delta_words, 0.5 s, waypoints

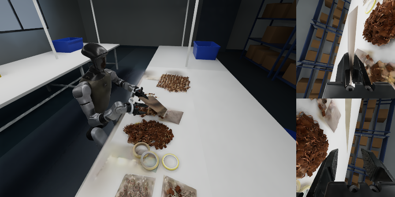R -16 488 616, 86 35 37, 32 -94 15, 43. L -11 516 775, 70 14 -70, -36 92 -18, 2. Camera 669, 0 55 84, 100 0 0

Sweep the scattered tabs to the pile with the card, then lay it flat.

R left 71 up 3 near 73 tipaway 12 cw 13 open 1 L right 10 up 17 away 140 tipnear 21 ccw 21 tipleft 16 close 2
